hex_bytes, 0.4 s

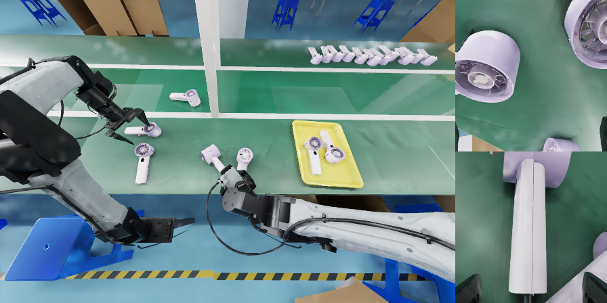R 20 490 124, -38 65 66, 74 -22 64, 67. L -360 445 301, 31 94 -15, 43 0 90, 97. Camera 550, 2 90 44, 100 -2 0

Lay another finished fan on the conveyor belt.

80B8038047F980B80C52680B8058228107FA7FB005
